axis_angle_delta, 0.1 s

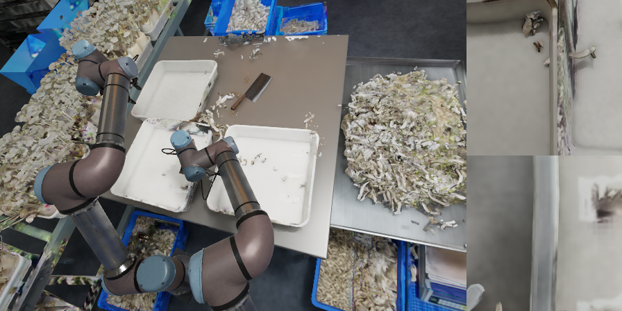R 437 455 42, -3 13 -99, -17 98 13, 11. L 593 810 293, 13 2 -99, -97 -18 -13, 72. Camera 196 -136 1058, 31 40 -86, 44 -86 -24

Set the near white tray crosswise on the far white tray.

right position: -0.4 0.0 4.1; rotation: 0.82 -0.57 0.05 0.3; gripper: 0.0
left position: 0.0 0.0 0.0; rotation: -0.33 0.92 0.21 0.1; gripper: 7.2
